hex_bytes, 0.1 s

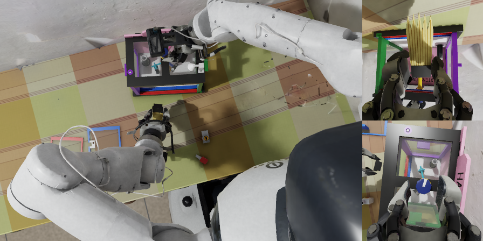R -56 953 281, -64 76 -12, -18 0 98, 44. L -83 1080 113, 8 75 65, -99 1 11, 34. Camera 1185, -1 100 8, 100 1 0

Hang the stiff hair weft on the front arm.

8038047FD800800800AB273F7F68848076A9838FFF
